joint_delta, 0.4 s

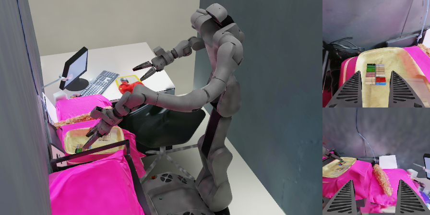R joints -144 3 8 -167 4 -24 7, 232 -252 206, 93 2 -36, 2 -100 1, 119. L joints 22 29 41 -77 -58 58 12, 634 119 94, 64 -25 -73, -36 -93 1, 82. Base. Camera 805 1584 1276, -30 -77 -56, -93 37 0

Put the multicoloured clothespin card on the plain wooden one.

R500500500500500500500499 L487495506515506496492501 B500500500
